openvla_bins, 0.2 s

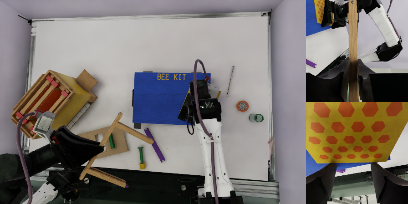R 161 73 779, 14 8 99, 91 37 -16, 64. L -152 120 542, 89 -43 16, 27 22 -94, 14. Camera 896, -13 -5 -99

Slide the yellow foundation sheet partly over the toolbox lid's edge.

129 125 128 129 128 128 159 128 128 128 128 128 128 0
